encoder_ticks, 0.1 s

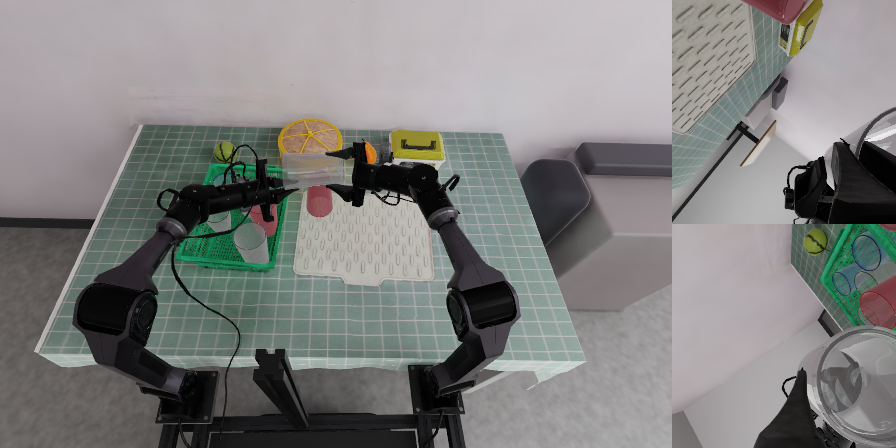R joints 13 95 -86 71 46 42, 414 -48 314, 51 80 -33, -53 -1 -85, 69. L joints -11 92 -71 -80 44 -27, 403 49 274, 48 -82 -30, 59 6 80, 11. Camera -147 -25 926, 56 -4 -83, -3 -100 3
2199,3135,1067,2853,2569,2522,69,1918,3097,1243,1134,2552,1737,11

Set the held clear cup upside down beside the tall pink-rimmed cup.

2203,3148,1053,2839,2564,2524,53,1921,3099,1237,1132,2564,1740,0
